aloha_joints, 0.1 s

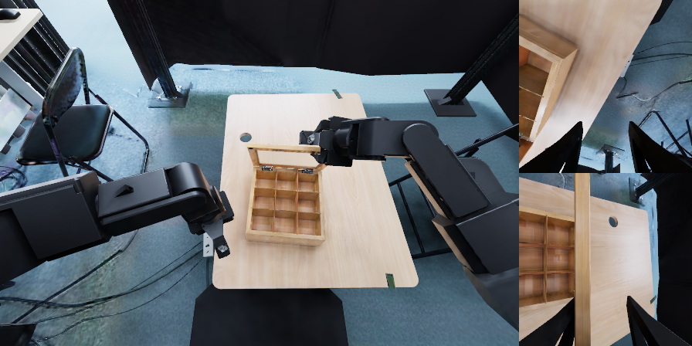R joints -23 24 28 -96 3 55 41, 565 -103 279, 51 41 -75, 84 -6 54, 48. L joints 36 -32 -75 101 -39 -80 -14, 413 149 153, 12 0 -99, -43 90 -5, 45. Torso joints 40. Base. Camera 219 27 735, 50 1 -87, 1 -100 -1
[0.629, -0.558, -1.311, 1.767, -0.686, -1.390, -0.237, 0.45, -0.410, 0.425, 0.496, -1.681, 0.059, 0.958, 0.724, 0.48, 0.040, 0.000, 0.000, 0.000]

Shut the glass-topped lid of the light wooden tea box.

[0.565, -0.524, -1.194, 1.751, -0.614, -1.437, -0.379, 0.46, -0.486, 0.406, 0.494, -1.585, 0.010, 1.012, 0.730, 0.48, 0.040, 0.000, 0.000, 0.000]
